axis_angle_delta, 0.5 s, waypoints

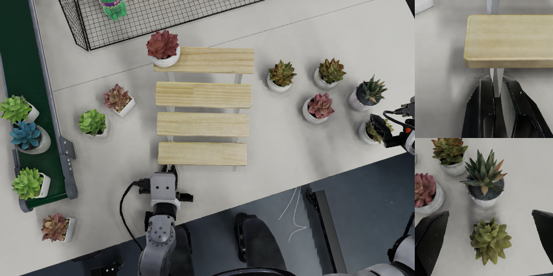R 307 -379 116, 75 5 -66, 5 -100 -2, 78. L 280 97 10, 89 -15 -43, -17 -99 -1, 8. Camera 144 29 825, 23 -3 -97, -14 -99 0

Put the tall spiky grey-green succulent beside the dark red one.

right position: 6.5 0.8 -7.2; rotation: 0.33 -0.07 -0.94 0.5; gripper: 7.8
left position: 0.0 0.0 0.0; rotation: 0.83 0.15 -0.54 0.1; gripper: 0.0
